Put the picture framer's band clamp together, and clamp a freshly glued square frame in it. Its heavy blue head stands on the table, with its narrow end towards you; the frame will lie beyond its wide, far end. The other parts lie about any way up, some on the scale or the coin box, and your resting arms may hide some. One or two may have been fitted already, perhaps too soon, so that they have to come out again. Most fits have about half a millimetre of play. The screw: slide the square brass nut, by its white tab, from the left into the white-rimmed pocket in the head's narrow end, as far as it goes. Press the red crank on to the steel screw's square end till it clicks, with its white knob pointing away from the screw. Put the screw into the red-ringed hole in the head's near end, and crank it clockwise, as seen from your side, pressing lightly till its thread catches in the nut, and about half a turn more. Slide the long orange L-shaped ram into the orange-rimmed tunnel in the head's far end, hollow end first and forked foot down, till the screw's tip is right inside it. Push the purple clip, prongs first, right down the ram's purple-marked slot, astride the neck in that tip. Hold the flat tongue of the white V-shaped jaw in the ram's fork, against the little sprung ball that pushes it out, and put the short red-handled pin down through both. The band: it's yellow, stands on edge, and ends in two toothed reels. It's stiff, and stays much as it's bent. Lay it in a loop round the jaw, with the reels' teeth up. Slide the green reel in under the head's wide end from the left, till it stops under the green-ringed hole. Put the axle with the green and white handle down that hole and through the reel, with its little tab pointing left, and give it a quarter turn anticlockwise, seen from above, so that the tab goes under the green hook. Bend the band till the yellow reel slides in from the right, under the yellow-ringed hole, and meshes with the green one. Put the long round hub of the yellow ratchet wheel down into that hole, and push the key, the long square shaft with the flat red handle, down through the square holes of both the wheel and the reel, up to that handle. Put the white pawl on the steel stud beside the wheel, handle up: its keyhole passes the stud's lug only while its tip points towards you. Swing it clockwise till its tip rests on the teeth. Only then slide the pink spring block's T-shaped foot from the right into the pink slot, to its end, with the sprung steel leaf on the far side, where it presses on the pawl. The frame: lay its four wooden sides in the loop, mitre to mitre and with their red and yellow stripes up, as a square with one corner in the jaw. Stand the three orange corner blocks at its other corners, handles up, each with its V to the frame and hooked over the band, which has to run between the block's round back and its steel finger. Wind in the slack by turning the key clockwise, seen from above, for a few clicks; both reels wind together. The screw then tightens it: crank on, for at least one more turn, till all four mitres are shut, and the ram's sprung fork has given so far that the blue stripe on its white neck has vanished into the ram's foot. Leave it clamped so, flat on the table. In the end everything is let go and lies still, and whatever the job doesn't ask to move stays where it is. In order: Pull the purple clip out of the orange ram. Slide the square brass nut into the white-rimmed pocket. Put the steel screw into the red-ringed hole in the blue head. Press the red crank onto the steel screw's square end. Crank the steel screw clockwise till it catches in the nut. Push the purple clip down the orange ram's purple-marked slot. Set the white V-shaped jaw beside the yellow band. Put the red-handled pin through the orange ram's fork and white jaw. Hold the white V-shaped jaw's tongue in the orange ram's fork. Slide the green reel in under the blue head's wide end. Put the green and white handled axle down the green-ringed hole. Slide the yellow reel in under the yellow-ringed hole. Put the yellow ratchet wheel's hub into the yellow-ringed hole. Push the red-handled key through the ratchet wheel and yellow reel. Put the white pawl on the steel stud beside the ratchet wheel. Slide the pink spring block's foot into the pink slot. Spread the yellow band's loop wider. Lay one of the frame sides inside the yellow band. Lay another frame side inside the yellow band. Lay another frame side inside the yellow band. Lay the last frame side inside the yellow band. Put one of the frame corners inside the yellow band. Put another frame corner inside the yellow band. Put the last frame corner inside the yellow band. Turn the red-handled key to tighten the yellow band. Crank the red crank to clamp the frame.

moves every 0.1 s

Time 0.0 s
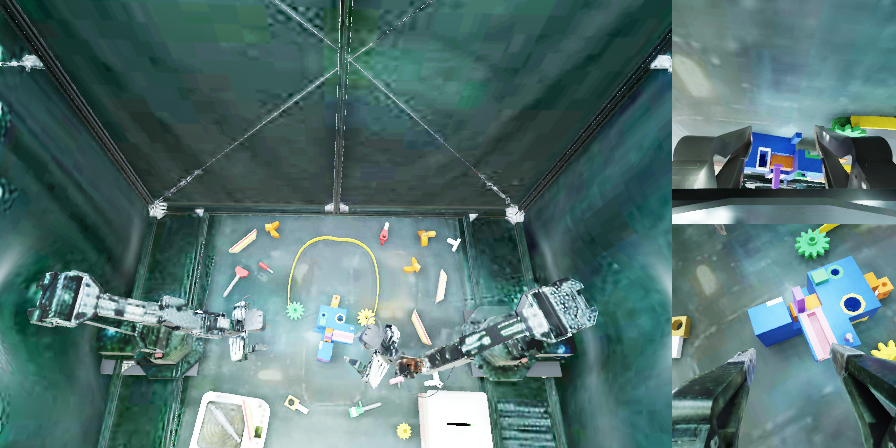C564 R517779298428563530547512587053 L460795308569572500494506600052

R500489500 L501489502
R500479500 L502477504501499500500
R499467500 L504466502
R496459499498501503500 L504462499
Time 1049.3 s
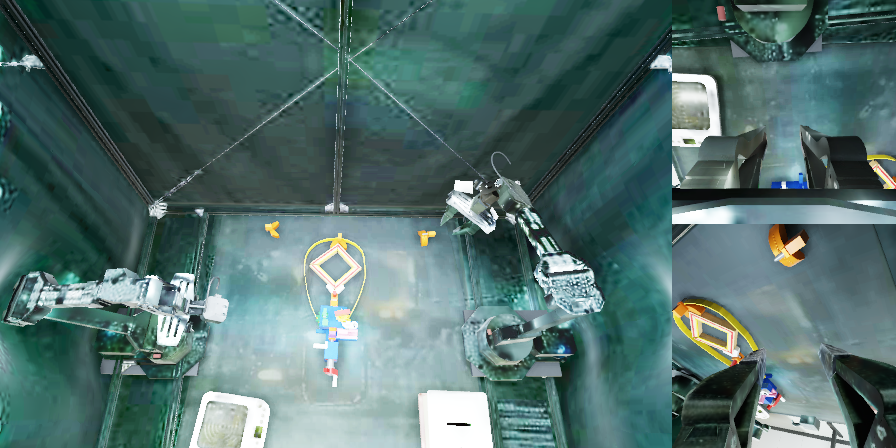C564 R588769380455589490579534448037 L423742308508600501509498600026

R514518504485521502500
R513519505485521502500
R511521506485520502500
R510521507486520502500
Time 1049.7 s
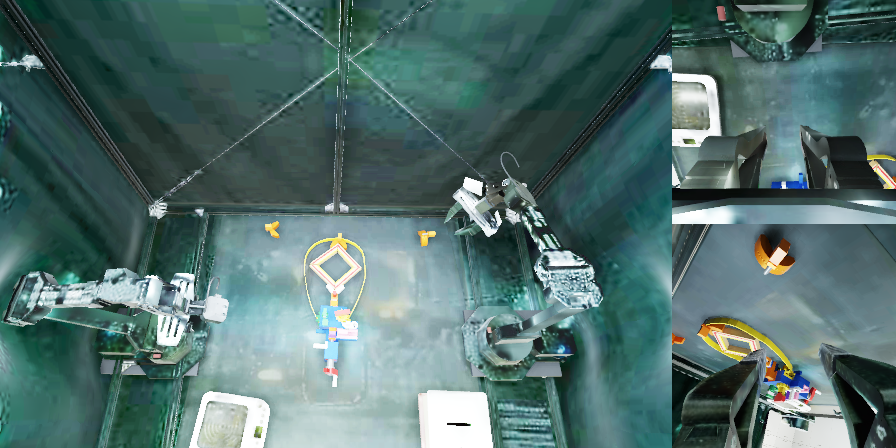C564 R590770381451586490565529429037 L423742308508600501509498600026

R509523508485520502500
R507524509485520503500
R504526511485520503500
R503528512485520503500
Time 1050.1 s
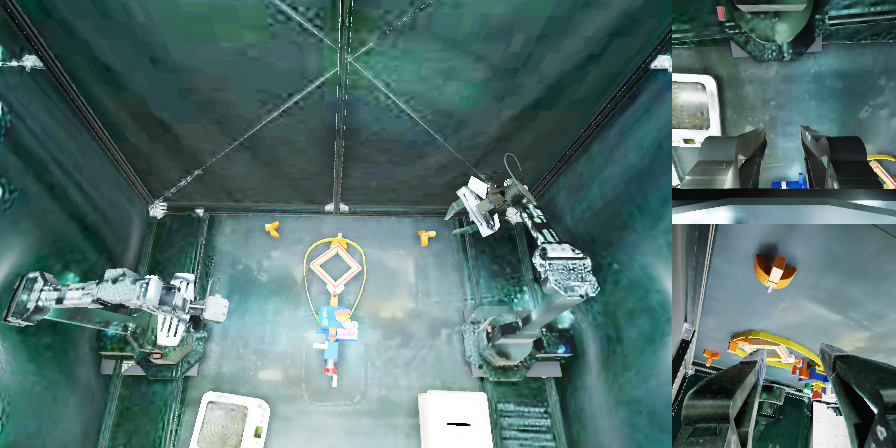C564 R591775385445583491542518411037 L423742308508600501509498600026

R500529511486518502500
R499527509488515502500
R499524508490512501500
R500522505491509501500
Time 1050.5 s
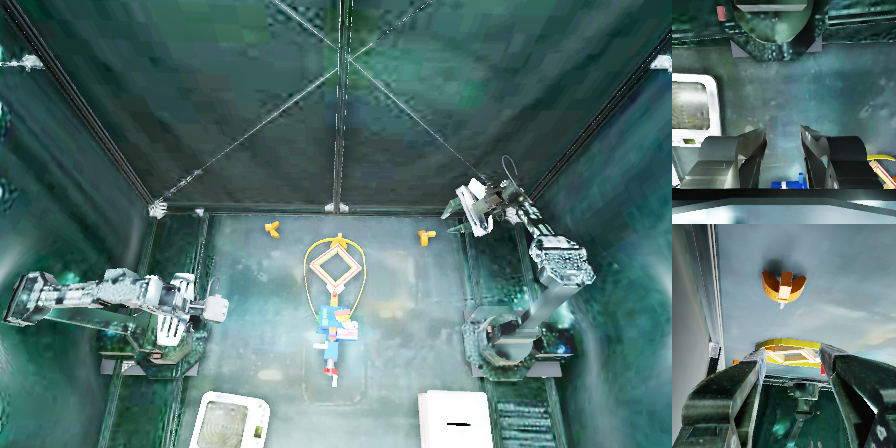C564 R590780389441581492526510404037 L423742308508600501509498600026

R500520503492507501500
R499518503493506501500
R499518502494506500500
R498518502494505500500
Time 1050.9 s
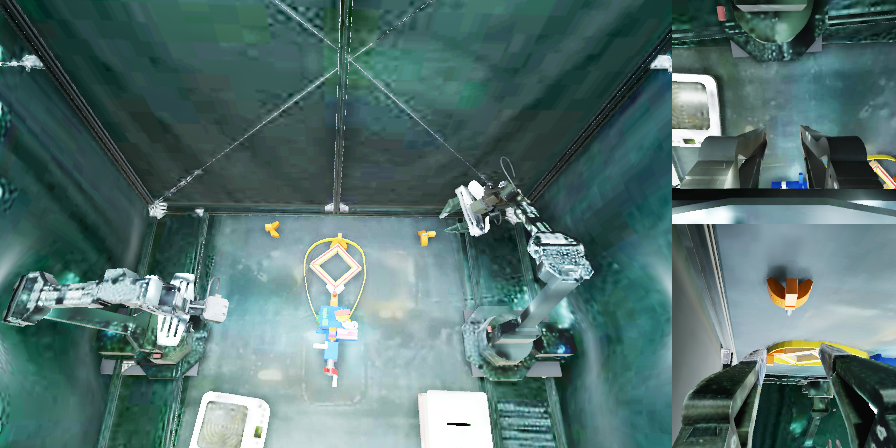C564 R589782390440580493519506402037 L423742308508600501509498600026

R497519501493505500500
R498518499493503500500
R500514499495502500500
R501512499496501500500
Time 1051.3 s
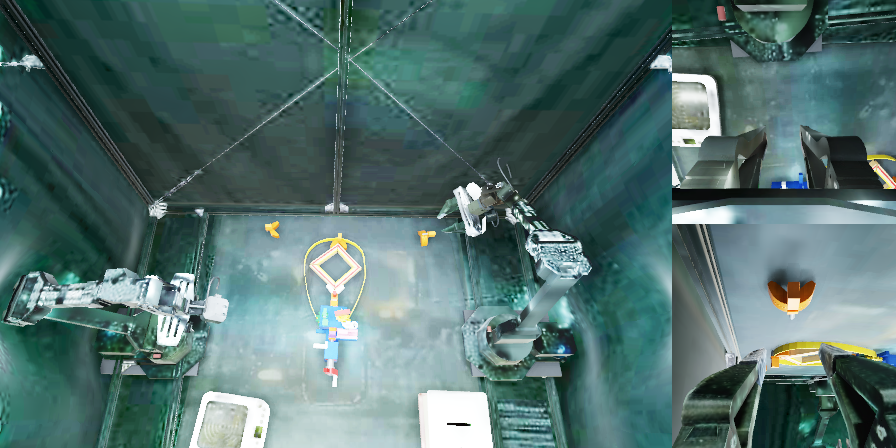C564 R588784391440579493515503401037 L423742308508600501509498600026

R502512498497500500500
R502511498497500500500
R502512498496500500500
R502512498496500500500
R502511498497500500500
R502511498497500500500
R502511498497500500500
R502511498497500500500
R502511498497500500500
R502511498497500500500
R502511497497500500500
R502511497497500500500
R502509498497500500500
